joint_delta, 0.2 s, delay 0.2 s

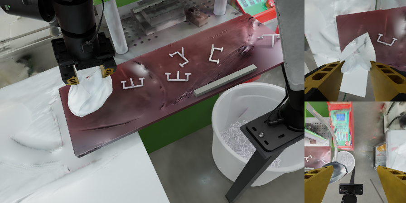R joints -12 76 98 -84 -7 -11, 272 -241 389, 49 2 -87, 1 -100 -1, 94. L joints 56 114 98 -61 3 58, 249 560 190, 16 16 -97, -2 -99 -17, 48. Camera -112 535 520, 57 -16 -81, -41 -90 -11

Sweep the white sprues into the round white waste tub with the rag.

R500500500500500500501 L489522449563495485458
